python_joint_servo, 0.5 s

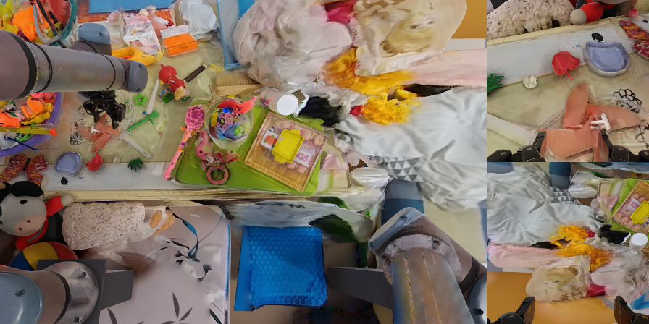R joints 45 -127 110 -95 -71 -41, 376 -478 634, 49 -2 -87, -1 100 -2, 87. L joints 76 -44 100 -119 -83 3, 515 465 56, -41 23 -88, 33 94 9, 61. Camera 80 4 958, 31 0 -95, 0 -100 0
right.servo_j([0.793, -2.214, 1.913, -1.657, -1.231, -0.720])
right.gripper.move(0.087)
left.servo_j([1.331, -0.761, 1.748, -2.077, -1.446, 0.059])
left.gripper.move(0.061)

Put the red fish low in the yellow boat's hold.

right.gripper.move(0.088)
left.servo_j([1.273, -0.795, 1.871, -1.951, -1.411, 0.200])
left.gripper.move(0.060)
